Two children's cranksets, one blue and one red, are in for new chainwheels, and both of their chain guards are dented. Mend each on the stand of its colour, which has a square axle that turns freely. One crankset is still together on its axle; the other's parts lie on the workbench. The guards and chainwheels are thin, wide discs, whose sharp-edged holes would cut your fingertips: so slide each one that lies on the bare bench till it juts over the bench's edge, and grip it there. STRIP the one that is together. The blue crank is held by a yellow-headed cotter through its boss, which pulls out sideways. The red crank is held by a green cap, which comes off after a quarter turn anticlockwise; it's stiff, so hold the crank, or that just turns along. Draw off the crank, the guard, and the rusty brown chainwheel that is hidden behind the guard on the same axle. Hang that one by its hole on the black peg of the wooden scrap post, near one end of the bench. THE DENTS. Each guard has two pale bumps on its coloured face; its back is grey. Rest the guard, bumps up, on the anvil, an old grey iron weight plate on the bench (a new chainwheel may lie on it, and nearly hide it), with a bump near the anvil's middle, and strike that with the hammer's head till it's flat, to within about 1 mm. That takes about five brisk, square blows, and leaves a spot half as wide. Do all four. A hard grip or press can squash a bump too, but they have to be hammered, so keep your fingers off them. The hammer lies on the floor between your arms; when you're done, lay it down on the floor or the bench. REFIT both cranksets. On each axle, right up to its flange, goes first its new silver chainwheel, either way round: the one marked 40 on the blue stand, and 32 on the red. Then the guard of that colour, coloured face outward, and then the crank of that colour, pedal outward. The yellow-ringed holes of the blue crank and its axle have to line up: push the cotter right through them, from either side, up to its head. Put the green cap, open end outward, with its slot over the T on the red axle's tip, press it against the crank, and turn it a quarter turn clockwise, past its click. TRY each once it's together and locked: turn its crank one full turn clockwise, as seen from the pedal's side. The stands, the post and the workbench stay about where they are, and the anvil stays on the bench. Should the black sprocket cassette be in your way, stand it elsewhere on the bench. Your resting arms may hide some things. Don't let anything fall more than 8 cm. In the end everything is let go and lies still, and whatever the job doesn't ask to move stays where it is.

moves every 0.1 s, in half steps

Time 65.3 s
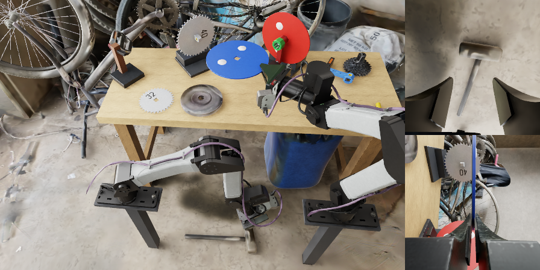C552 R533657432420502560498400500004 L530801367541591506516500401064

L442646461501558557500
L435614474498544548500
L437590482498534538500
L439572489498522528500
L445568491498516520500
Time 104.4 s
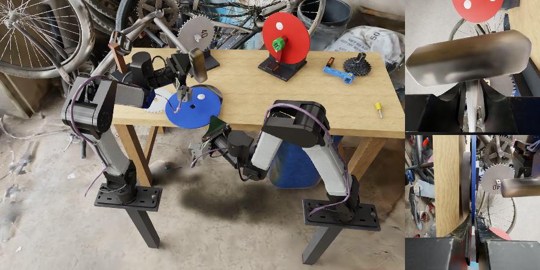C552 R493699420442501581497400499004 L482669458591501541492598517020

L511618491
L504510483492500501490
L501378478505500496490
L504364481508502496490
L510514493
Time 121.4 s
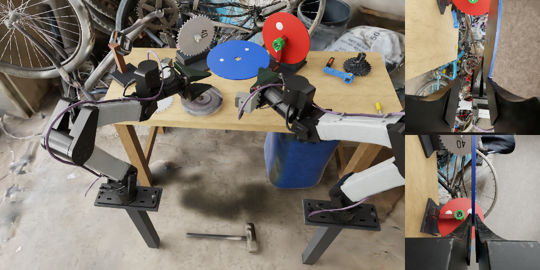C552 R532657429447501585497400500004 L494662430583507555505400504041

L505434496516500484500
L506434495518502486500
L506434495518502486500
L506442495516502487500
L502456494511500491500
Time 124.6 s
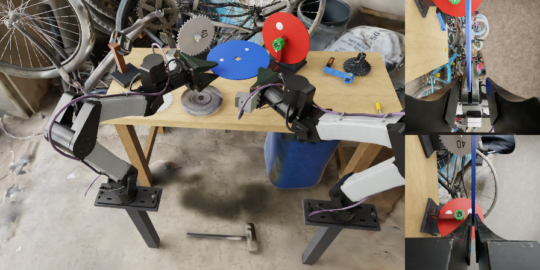C552 R532657429447501585497400500004 L500654432583498556499400498041

L506510509
L506510509
L504508508
L504502505
hold
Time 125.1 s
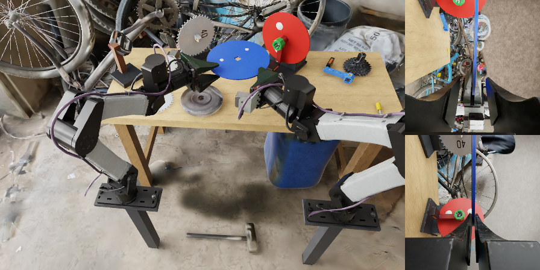C552 R532657429447501585497400500004 L500655433583500556500400500041

L502496501
hold
hold
hold
L500498500501500498460
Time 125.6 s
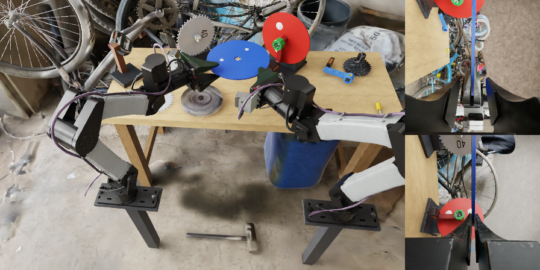C552 R532657429447501585497400500004 L501655433583499556500400499032

L500500500501500498460
L498500499500500500477
hold
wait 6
R500502500500500500519
R500502500500500500519
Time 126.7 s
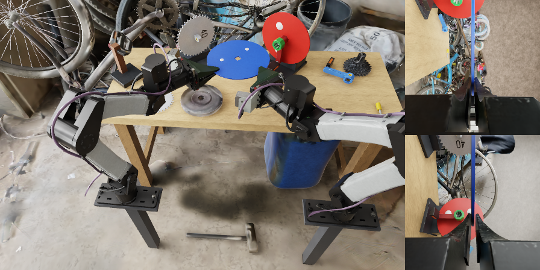C552 R532656429447501585498400499014 L501655433583499556500400498004

R500502500500500500515
R500508500
R500512500
R500512500
R516512494
R531512488495498497500
R543514481495498497500
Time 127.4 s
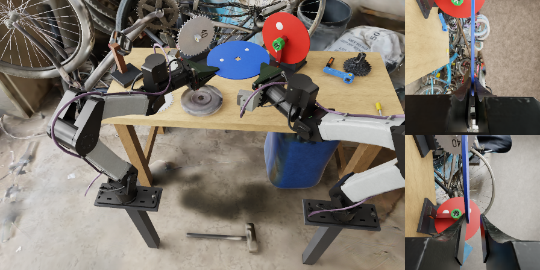C552 R534654428448499585499400498022 L501655433583499556499400500004

R547520479495498494500
R528524485495496494500
R510534493491496491500 L500506500
R497552498486494488500 L500504500
R496558499485496490500 L500504500
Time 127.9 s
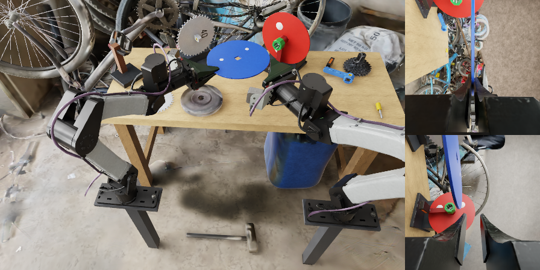C552 R539650426448494585502400495022 L501655433583499556499400499004

R496556499485496490500
R497554500485498490500 L500504500
R497546500488498489500
R499532502492498494500
R499518502
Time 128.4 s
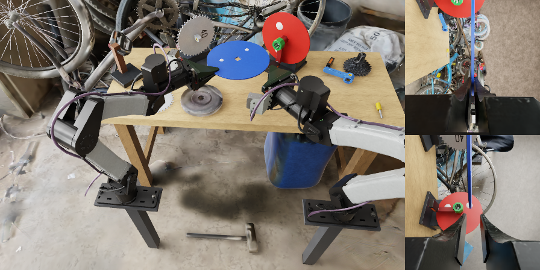C552 R539656426447501585498400500022 L500655433583499556500400499004

R499510502
hold
hold
hold
hold
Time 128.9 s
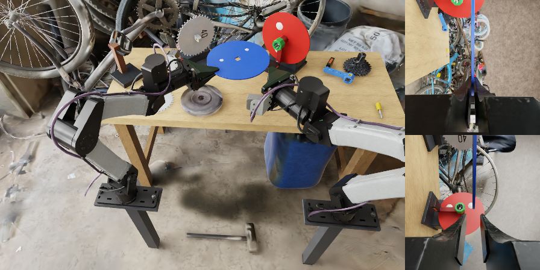C552 R539657426446503584497400501022 L500655433583499556500400499004

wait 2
R500496500
R509484491497496508500 L491502516511500505497
R517472483492490514500 L481504531524500512497
R518464486489486522500 L470506550543500523497
R510454490488482528500 L461506568557500530497
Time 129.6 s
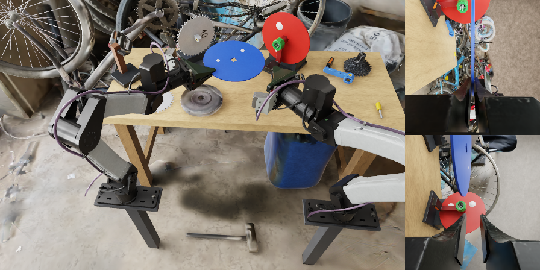C552 R542656425444503583501400504022 L497659437582502558508401492004

R485462511486476534500 L460492574573504535497
R465462529485474538500 L461476576586508538497
R434474561484470547500 L461470573593512539497
R414482584484468554500 L461472573595512543497
R402484600487468560500 L460480574595512543497
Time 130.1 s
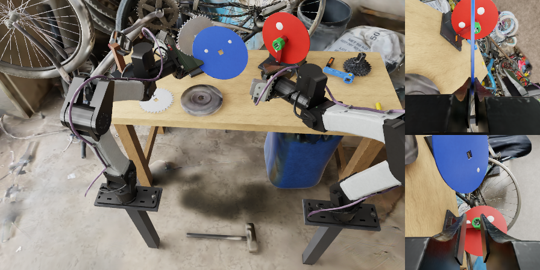C552 R534662436433505574519405524022 L488662452582499557532418453004

R400478603493470561500 L457486575595512545497
R408464592503474558500 L456494576594512547497
R418458582506478553500 L454498575594512547497
R435452564510484544500 L455510574591512547497
R444452556511486537500 L456520572586512548497
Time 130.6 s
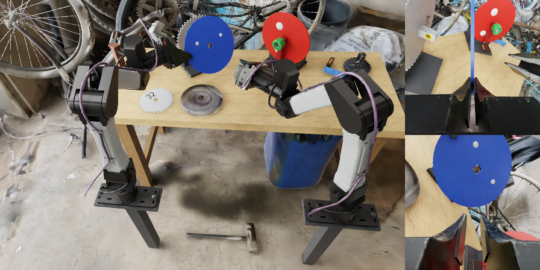C552 R518669455425493566539415535022 L479666466585496552547460421004

R452462547510488531500 L461522563576510544497
R453474545508490527500 L465518556567510537497
R455484546505490523500 L472506546552508527497
R457490548505492521500 L477498543539508521497
R459490544506492519500 L479492539528506512497
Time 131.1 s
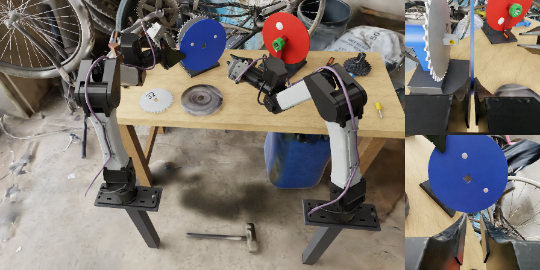C552 R511671465424484563547419535022 L473671475587497549549495413004

R461492541506494519500 L479490539520506507497
R462494537505494518500 L484496530509504504497
R463496535504494515500 L488500521506504502497
R471488521504494512500 L494498513504504501497
R477484508505494511500 L495496511504504501497
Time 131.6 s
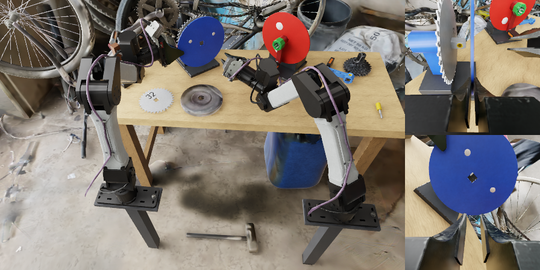C552 R507674472424479562551422536022 L471671477588497548548499412004

R483480500503496510500 L495496511
R483478500504496508500 L494496513
R484482501503496507500 L495498511
R484482501503496507500 L495498507
R486488500502498504500
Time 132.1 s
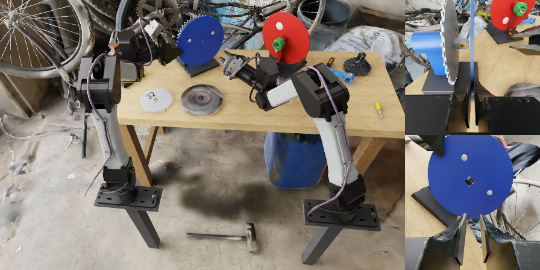C552 R506672473424476561553422535022 L471671479588496547547500412004

R488496499
R492500497
hold
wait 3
L503500502
L506498502
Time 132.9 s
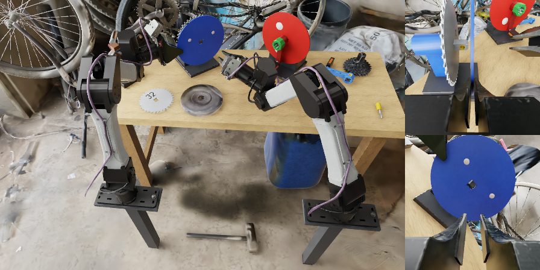C552 R504672472424475560553423535022 L471670479588496547547501412004

L506498502
L504500501
L504502501
L504502501
L504502501
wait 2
L499502502
L499502504498496499497
L498502506500494500497
L496504509500492500497
